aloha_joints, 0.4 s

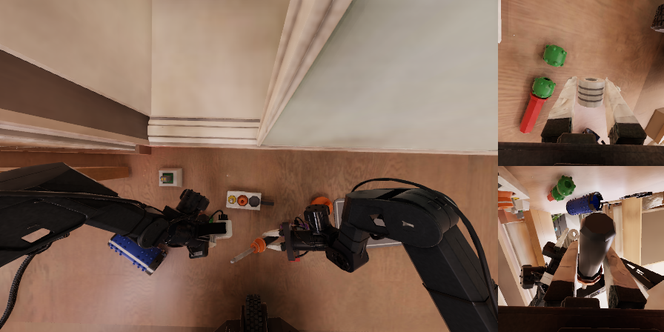R joints 23 137 -39 -69 50 101, 96 -50 121, -19 92 -36, -98 -13 18, 25. L joints -28 112 -49 -10 -5 56, 107 127 129, -52 -32 -79, -81 -9 58, 26. Camera 357 7 605, -3 0 -100, -1 -100 0
[-0.485, 1.958, -0.850, -0.168, -0.082, 0.976, 0.26, 0.404, 2.383, -0.684, -1.206, 0.864, 1.761, 0.24]

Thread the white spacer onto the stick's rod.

[-0.511, 1.906, -1.027, 0.224, -0.154, 0.735, 0.00, 0.404, 2.383, -0.684, -1.206, 0.864, 1.761, 0.00]
